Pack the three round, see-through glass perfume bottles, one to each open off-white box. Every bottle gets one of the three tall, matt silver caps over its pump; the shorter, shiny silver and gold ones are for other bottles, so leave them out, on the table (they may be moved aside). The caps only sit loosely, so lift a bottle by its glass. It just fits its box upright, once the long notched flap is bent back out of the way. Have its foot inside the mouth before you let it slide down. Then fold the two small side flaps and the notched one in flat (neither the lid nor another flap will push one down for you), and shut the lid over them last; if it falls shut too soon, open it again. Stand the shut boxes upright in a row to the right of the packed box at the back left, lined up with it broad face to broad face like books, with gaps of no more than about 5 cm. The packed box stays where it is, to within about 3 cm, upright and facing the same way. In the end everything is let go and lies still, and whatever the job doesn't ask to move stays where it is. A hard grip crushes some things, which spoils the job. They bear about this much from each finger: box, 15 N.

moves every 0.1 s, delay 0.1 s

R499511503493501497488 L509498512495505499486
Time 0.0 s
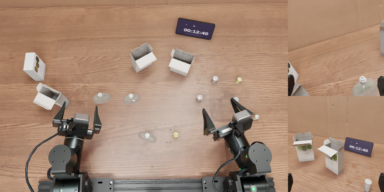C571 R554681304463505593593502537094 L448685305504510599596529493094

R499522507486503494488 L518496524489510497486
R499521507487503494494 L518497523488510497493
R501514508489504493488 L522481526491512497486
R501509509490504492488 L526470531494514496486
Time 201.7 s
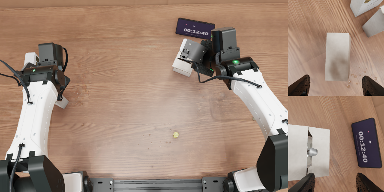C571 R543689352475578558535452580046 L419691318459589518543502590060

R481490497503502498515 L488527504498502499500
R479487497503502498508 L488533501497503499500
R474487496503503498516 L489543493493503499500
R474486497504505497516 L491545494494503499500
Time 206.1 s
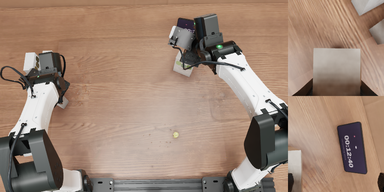C571 R538689364488578562534445576092 L414708321459590519545502589037

R495487508502498502500
R495489507502498502500
R495490507502498502500
R495491507
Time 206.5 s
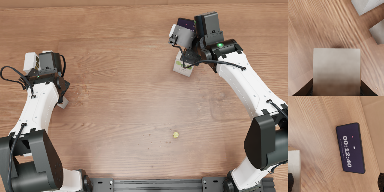C571 R538687365488578562534445576092 L414708321459590519545502589037

R495491507502498502500
R495491507502498502500
R496495505
R498500503
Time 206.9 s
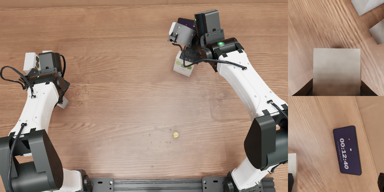C571 R537685366486576563534444575092 L414708321459590519545502589037

R499503502
R499503501
R500503501
R500503500
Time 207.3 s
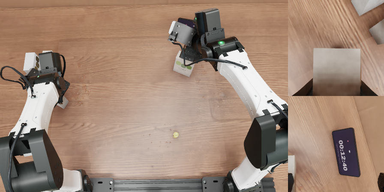C571 R537684366485576563534444576092 L414708321459590519545502589037

R500502500
hold
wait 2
R502507495492501503495 L501485503502499502500
R503513491484502505495 L502470506504499503500
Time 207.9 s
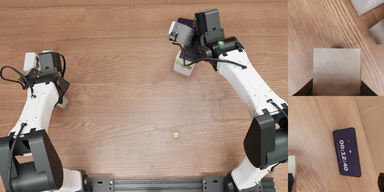C571 R537685366485577562533445577091 L414708321460590518545502589037

R502511493487502506495 L501471506505498503500
R500507493488502508495 L508478509505507503500
R499505487485502509495 L516485509503515502500
R500504486482502510495 L525490511501522501500
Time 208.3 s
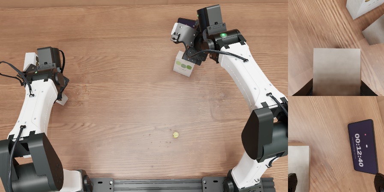C571 R539689362484586548536460585083 L415703323460589520547501588037

R500505486481503511495 L530494513501526500500
R499505486481503512495 L531497514500528500500
R498505485481502512495 L530499513499528500500
R498502485482501511495 L526499515499528501500
